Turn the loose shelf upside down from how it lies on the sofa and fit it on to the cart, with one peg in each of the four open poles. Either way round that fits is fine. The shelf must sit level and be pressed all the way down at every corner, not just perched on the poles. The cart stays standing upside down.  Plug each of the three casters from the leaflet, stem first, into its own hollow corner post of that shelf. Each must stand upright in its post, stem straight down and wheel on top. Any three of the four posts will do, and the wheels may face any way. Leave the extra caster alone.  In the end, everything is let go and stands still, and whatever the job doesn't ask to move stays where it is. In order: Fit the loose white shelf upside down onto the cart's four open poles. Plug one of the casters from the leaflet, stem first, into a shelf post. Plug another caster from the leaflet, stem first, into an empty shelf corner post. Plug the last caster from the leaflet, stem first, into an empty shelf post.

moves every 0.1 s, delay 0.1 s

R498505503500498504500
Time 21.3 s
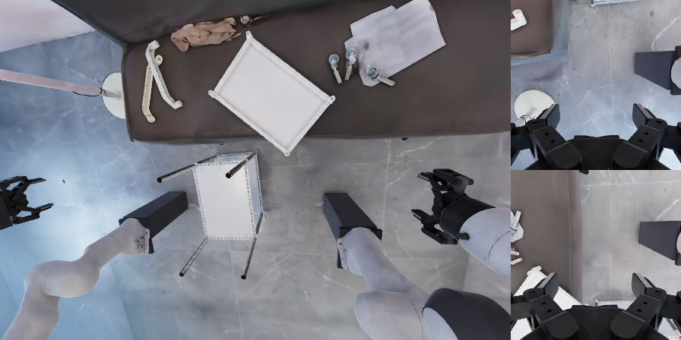C606 R582618212499600503506503400085e590535092 L296619193500600501502501400085e301537073

R496510505500496507500
R493519510501493513500
R490523513501491515500
R489526514501491517500
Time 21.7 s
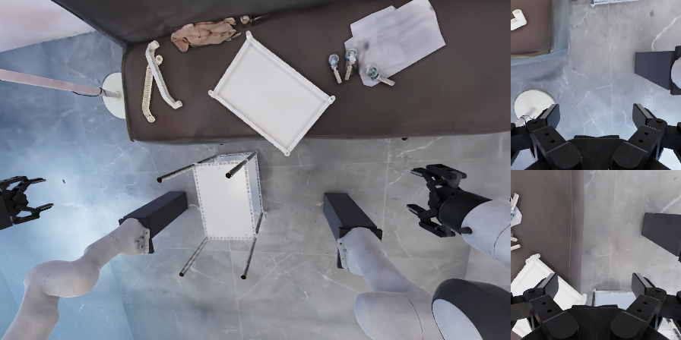C606 R579625214483598503514505401085e593534097 L296619193500600501502501400085e301537073

R488526514501492517500
R487526513503492518500
R487526512504492517500
R486528511505492517500
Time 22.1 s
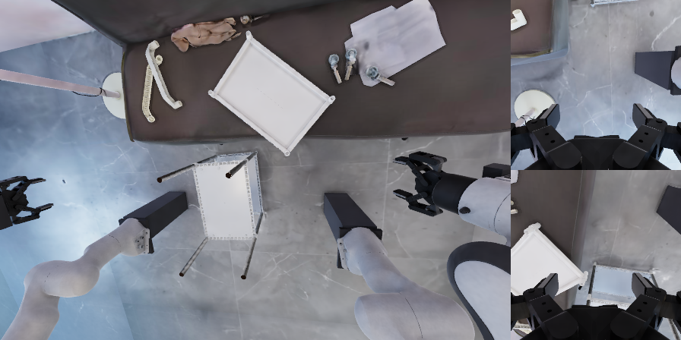C606 R574636219459591502524513404085e598531109 L296619193500600501502501400085e301537073

R485529511505492517500
R484531509507493516500
R483531508508494515500
R488519505505497509500
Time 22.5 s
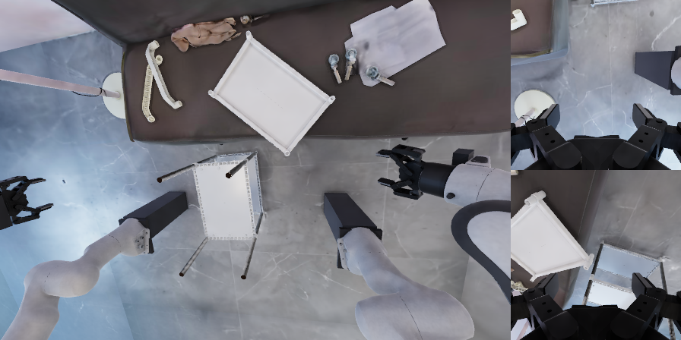C606 R568646222441580503530525408085e600529121 L296619193500600501502501400085e301537073

R489519504506497509500
R485521505509495511500
R487523502507497510500
R487526502507498507500
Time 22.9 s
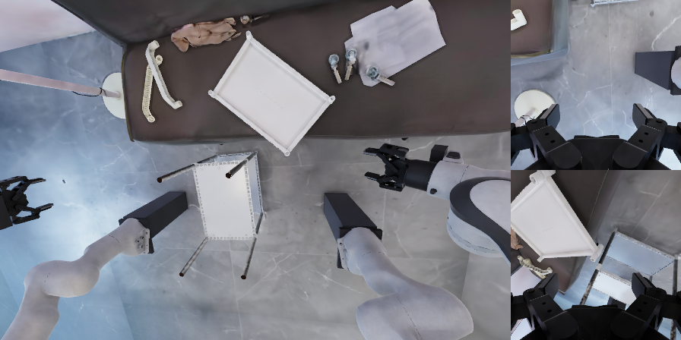C606 R562658222428570506530539413085e596529135 L296619193500600501502501400085e301537073

R482520504511498510500
R487522501509499508500
R488526500510499507500
R482521503514499509500
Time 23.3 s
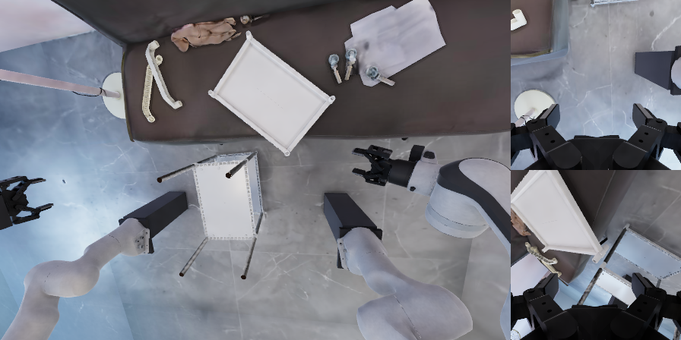C606 R556665223420559513527554420085e588531149 L296619193500600501502501400085e301537073

R487520501510500507500
R487525499510501505500
R482520503515502507500
R488519500510502505500
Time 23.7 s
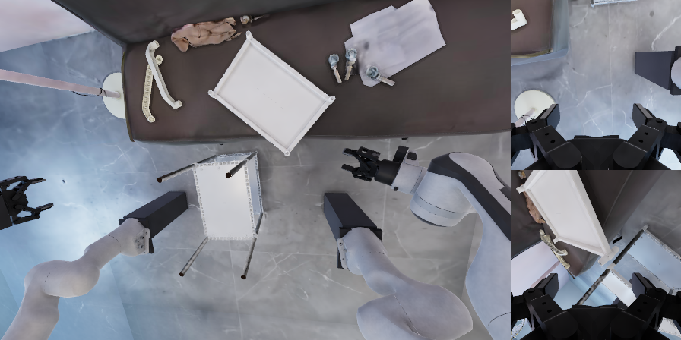C606 R549673223415546524519571432085e580536161 L296619193500600501502501400085e301537073

R489524497510502503500
R485517505516503505500
R480527499518505506490
R481533496517504504490
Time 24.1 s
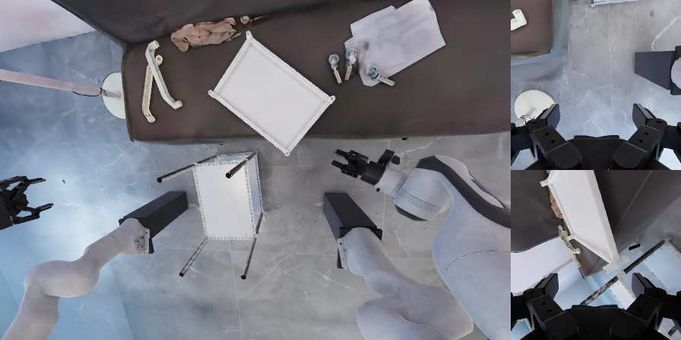C606 R543683221413535535512584446081e572546174 L296619193500600501502501400085e301537073

R480523504518505503484
R482519507517506502491
R490514503510504501494
R491511504509504501491
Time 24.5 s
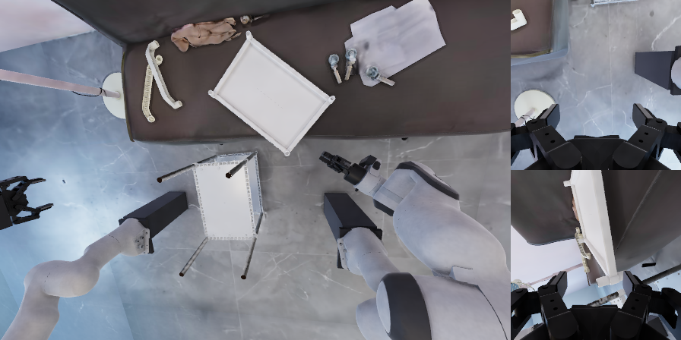C606 R536692222415523547506594465065e566559187 L296619193500600501502501400085e301537073

R491508508511504501490
R489512505511504502494
R493511501506502501500
R496504505505503501490
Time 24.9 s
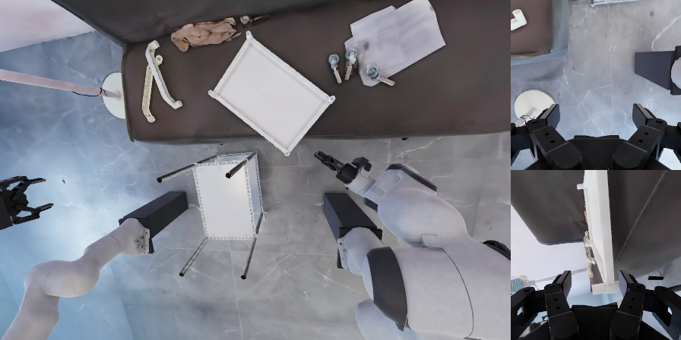C606 R533695224417514554502597478056e563567192 L296619193500600501502501400085e301537073

R496503505505503500490
R494506503506503500494
R494507503505502500500
R495505504505502501500
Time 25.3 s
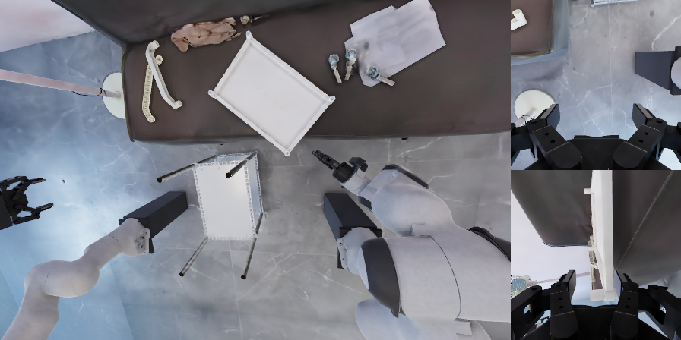C606 R531696226419510558502599485045e563572195 L296619193500600501502501400085e301537073

R495505504505502501500
R497505502504502501500
R498503501
hold
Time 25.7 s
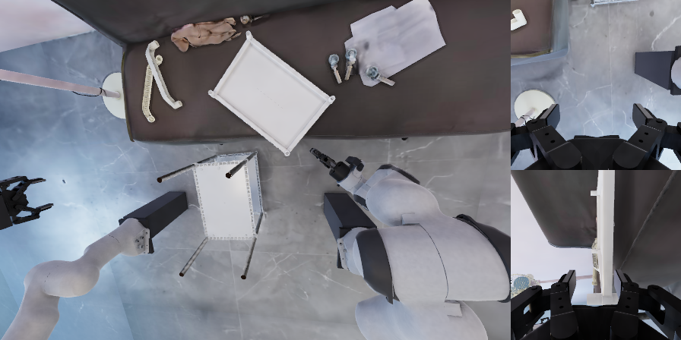C606 R529698226420506560500600490045e562576197 L296619193500600501502501400085e301537073

hold
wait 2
R493505506
R486509512
R481512515
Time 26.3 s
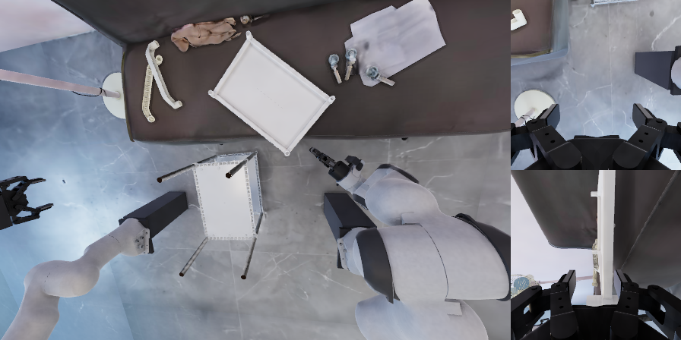C606 R527699229420506560500600491045e562577197 L296619193500600501502501400085e301537073

R482513514501500500500
R482508514
R480505515
R482502513
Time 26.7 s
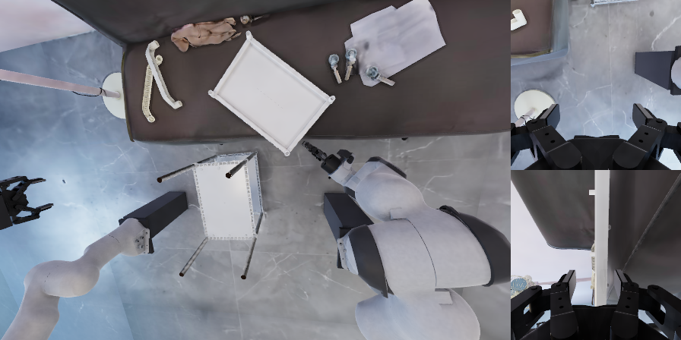C606 R519702235420505560500600492045e559579197 L296619193500600501502501400085e301537073

R486502511
R492501506
R494501504
R497501501499500500460e504500502
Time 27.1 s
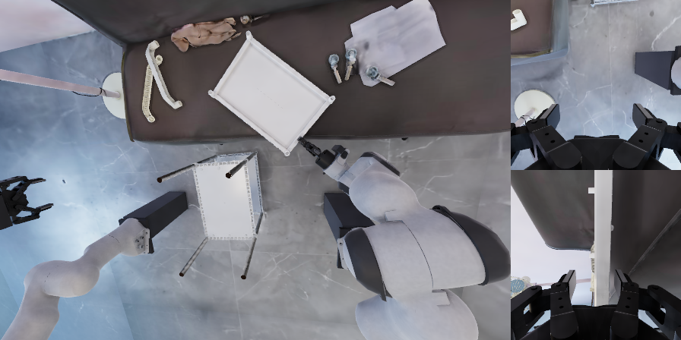C606 R515702238420505560500600492045e559579197 L296619193500600501502501400085e301537073

R498501501499499500460e504500502
R500500501500500500460
R501500500501500500469
R500500499500500500478
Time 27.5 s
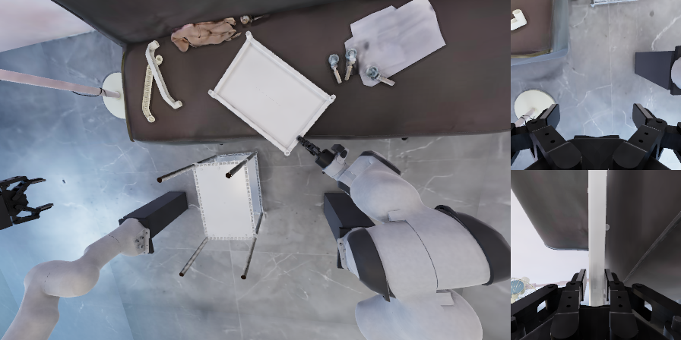C606 R514703239420506560501600491016e559579197 L296619193500600501502501400085e301537073

R499499499500500500484
R500499500501500500484
R500499500501500500484
hold
hold
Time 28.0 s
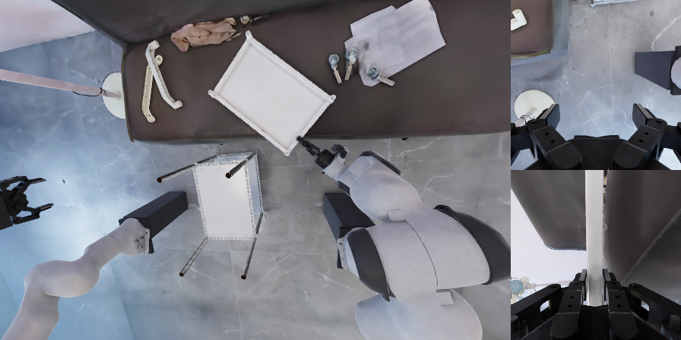C606 R514703238420506560501600491016e559577196 L296619193500600501502501400085e301537073

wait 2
R499496500499499499490
R499492501498499497490
R496472505494499493490
R494455508491499490490
R491445510490499488490
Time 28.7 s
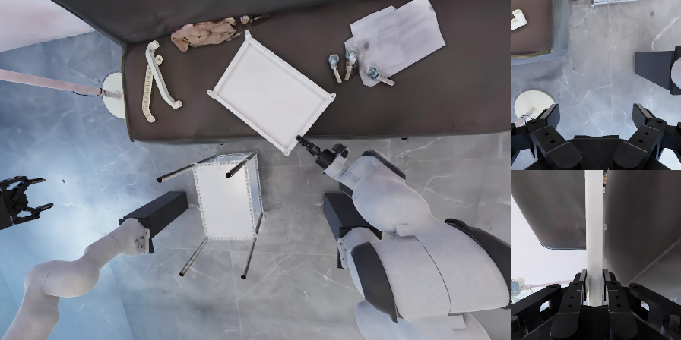C606 R513693240420516558508599485016e561565188 L296619193500600501502501400085e301537073

R490448511491499488490
R488454513492499489490
R488454515492500489490
R486454517491500489490
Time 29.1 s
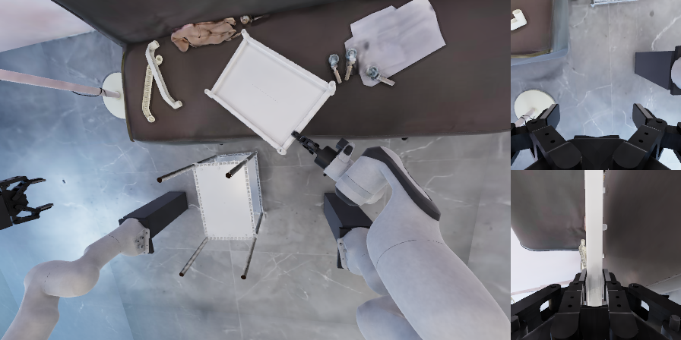C606 R508672245424535554524593474016e565543168 L296619193500600501502501400085e301537073

R484454518491499489490
R482456520491499489490
R481457521492499489490
R489475513495500493490
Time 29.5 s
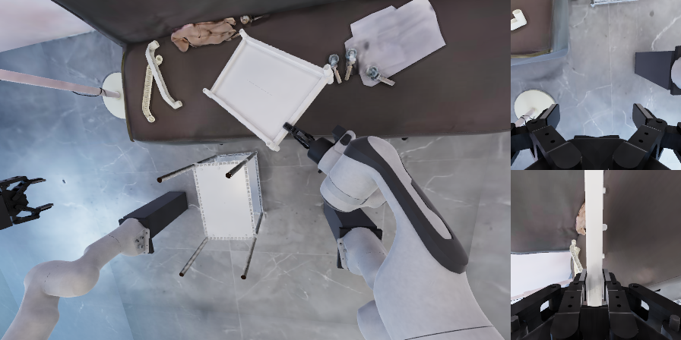C606 R500653252430553548539585464016e568536156 L296619193500600501502501400085e301537073

R498492505
R507505500
R506500503
R502497504
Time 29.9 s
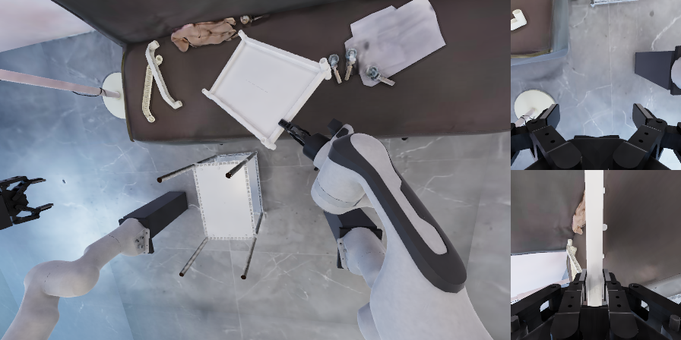C606 R499652253430554547540584462016e568535154 L296619193500600501502501400085e301537073

R502498503
R502499502
hold
hold
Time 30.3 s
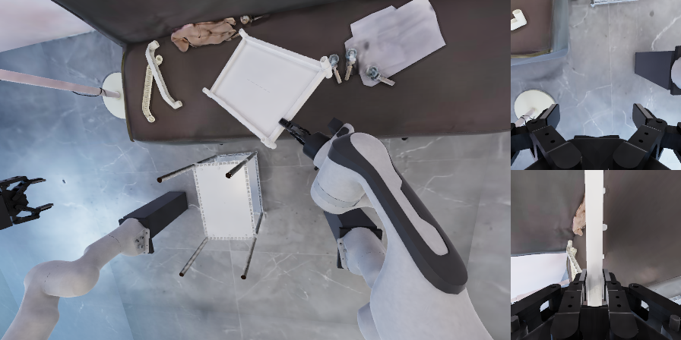C606 R499651254431555547541583462016e568535154 L296619193500600501502501400085e301537073

hold
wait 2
R498488497501497501490
R497477493502494503490
R494456487504490505490
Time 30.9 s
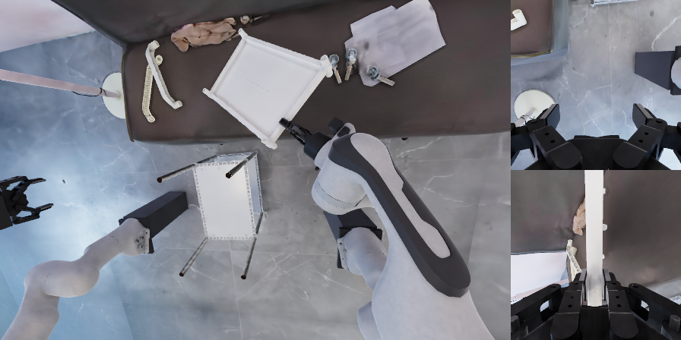C606 R499647253429554545541584465016e571533151 L296619193500600501502501400085e301537073

R493446484505488506490
R492443482504487506490
R492446481503486506490
R492449480503486505490
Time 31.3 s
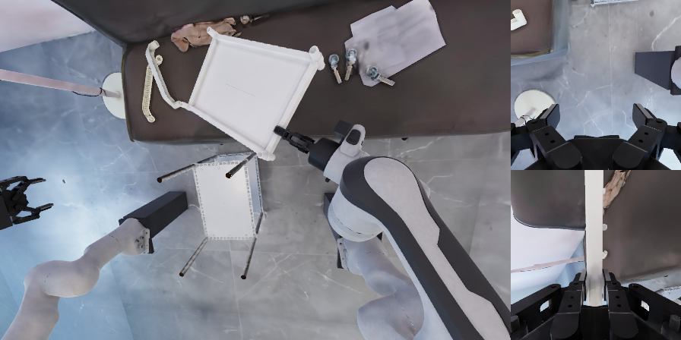C606 R495624246417545534540589479016e580529139 L296619193500600501502501400085e301537073

R493447479503486505490
R492446477503486504490
R492448476502485503490
R493450475502485501490
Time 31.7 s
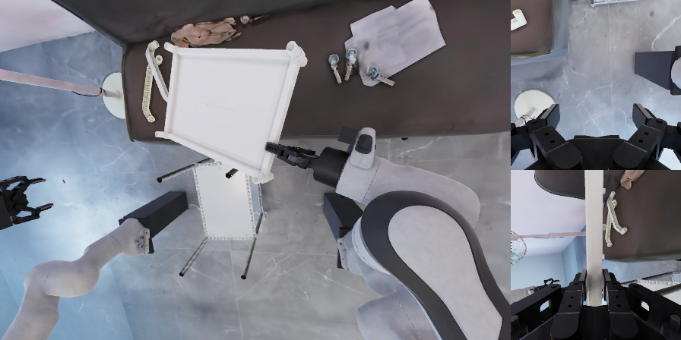C606 R492602236410539518539592492016e588528127 L296619193500600501502501400085e301537073

R492449474502484500490
R492449472502483498490
R493450471501483496490
R494453471501484494490
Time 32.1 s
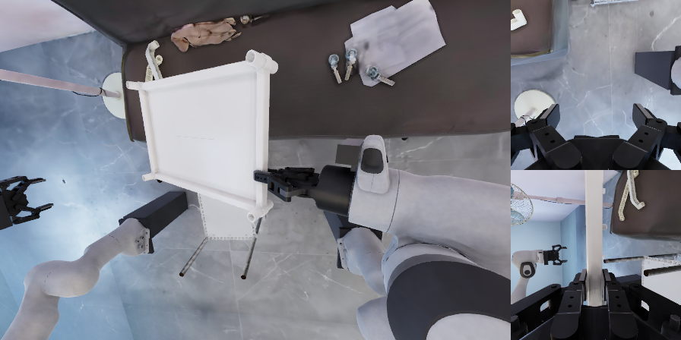C606 R489582224409542498542590506016e593528120 L296619193500600501502501400085e301537073

R494454470502484493490
R493457468502484492490
R494459469502484490490
R495462471503485489490
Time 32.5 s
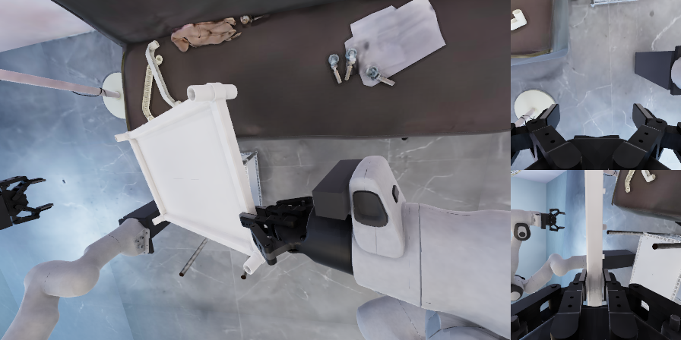C606 R487564210419554479550584522016e594529117 L296619193500600501502501400085e301537073

R495464472503485489490
R493467474504486489490
R493469475504486488490
R492470475505488487490
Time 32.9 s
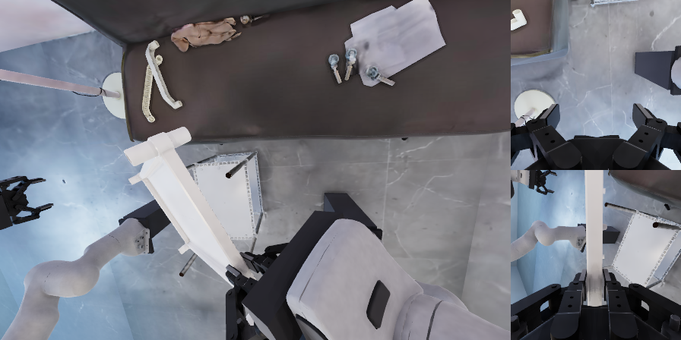C606 R486551198435569468557572540016e591528120 L296619193500600501502501400085e301537073

R493471475505488487490
R492473477506488487490
R492474477506488487490
R492476478507489487490
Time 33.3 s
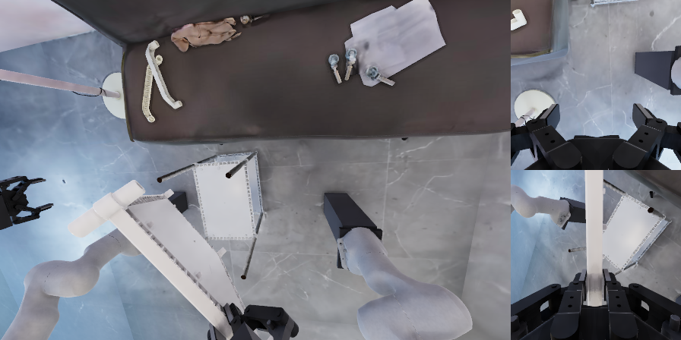C606 R484540187456583466561555557016e585528125 L296619193500600501502501400085e301537073

R492478478507489487490
R492480478508489488490
R491482478509489488490
R492484478511489490490
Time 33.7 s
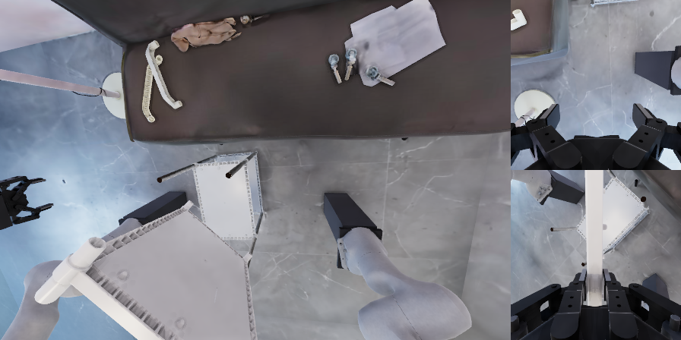C606 R481532177477593473558536573016e577529132 L296619193500600501502501400085e301537073

R493486476511489490490
R493489476511489491490
R491492477512489491490
R489495477513488492490
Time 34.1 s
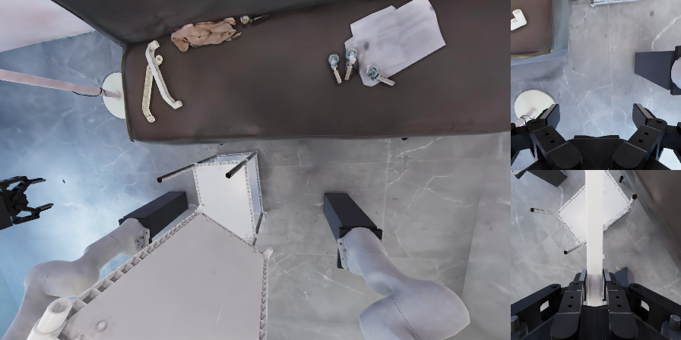C606 R479528166494599487548514587016e567531136 L296619193500600501502501400085e301537073

R488497477514488493490
R485501478514489494490
R482503480514489495490
R477508481515489495490
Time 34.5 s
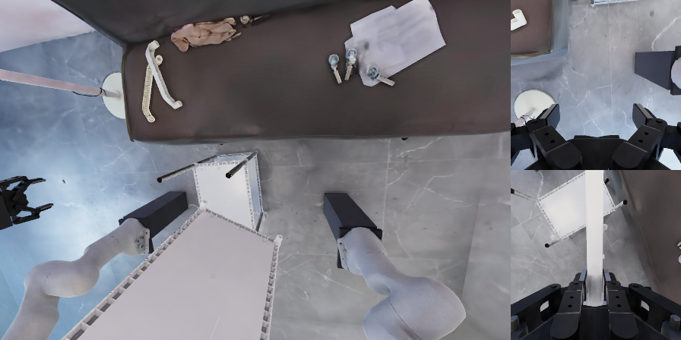C606 R475527157502600505534494594016e560533134 L296619193500600501502501400085e301537073

R473510482515489496490
R471513484515490497490
R470514486515491497490
R480511493511494498490
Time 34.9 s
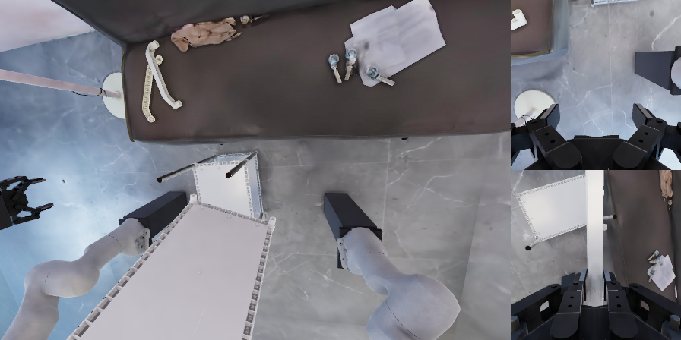C606 R463532148505595530517470594016e554535129 L296619193500600501502501400085e301537073

R480512491511495499490
R477513491512493499490
R480513490511494499490
R479517490511494499490
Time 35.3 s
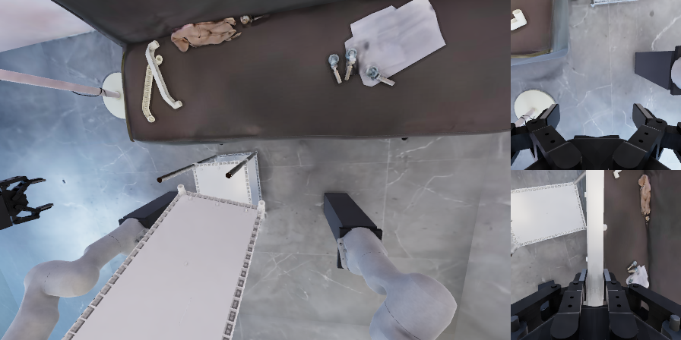C606 R454538143503589545508455589016e554535126 L296619193500600501502501400085e301537073

R479518495512493500490
R481516493512493500490
R485520491510494500490
R489517498509495500490
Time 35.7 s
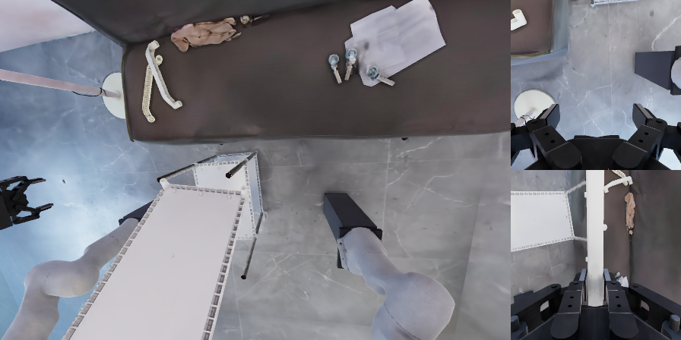C606 R447544140499582557500443582016e555534124 L296619193500600501502501400085e301537073

R487519498509494500490
R489518497507495500490
R495507499504498500490
R497505500504499500490
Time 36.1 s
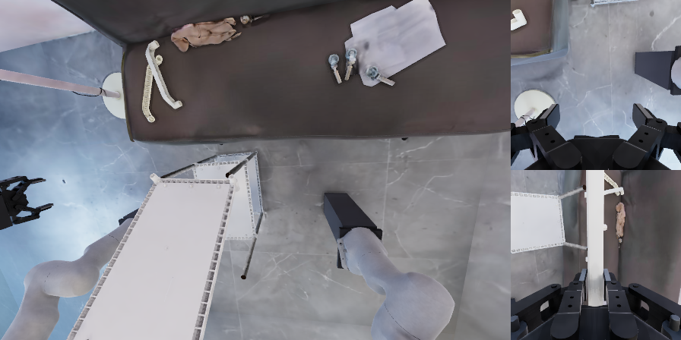C606 R443551139494576564495435576016e558533123 L296619193500600501502501400085e301537073

R497507499503498500490
R495510499504497500490
R496508499503498501490
R498505501503499500490
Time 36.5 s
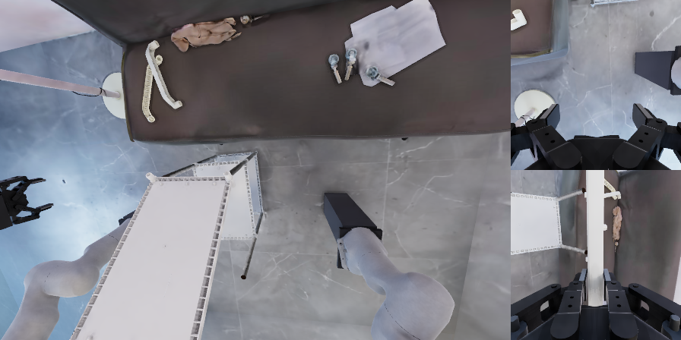C606 R442554138493574567493432573016e559533123 L296619193500600501502501400085e301537073

R497506500502498500490
R496507500503498500490
R497505500503498500490
R499502501
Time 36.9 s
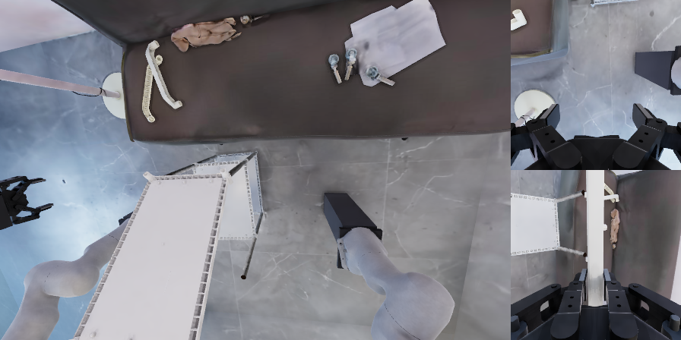C606 R441556138491572569491430571016e560532123 L296619193500600501502501400085e301537073

hold
hold
hold
hold
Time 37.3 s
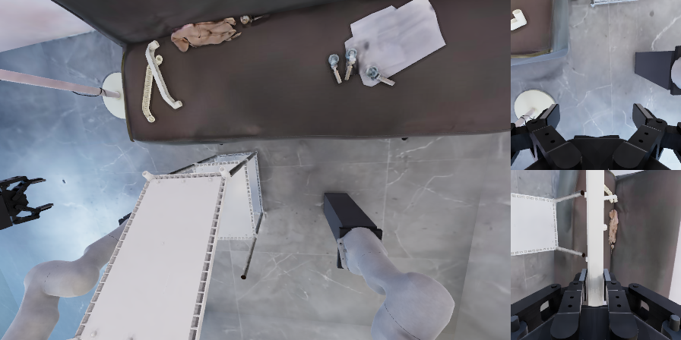C606 R441556138491572569491430571016e560532122 L296619193500600501502501400085e301537073

hold
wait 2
R499504499500500501490
R499507498501499502490
R500509497
